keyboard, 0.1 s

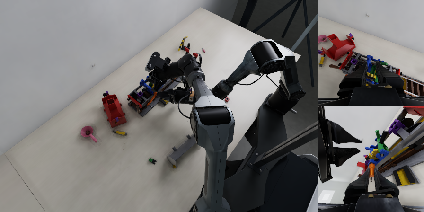R 6 713 492, -94 22 24, 30 89 34, 14. L -36 653 545, -64 69 34, 36 -12 93, 23. Camera 797, 0 85 52, 100 0 0

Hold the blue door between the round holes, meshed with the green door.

R> x14 L> f1 s1
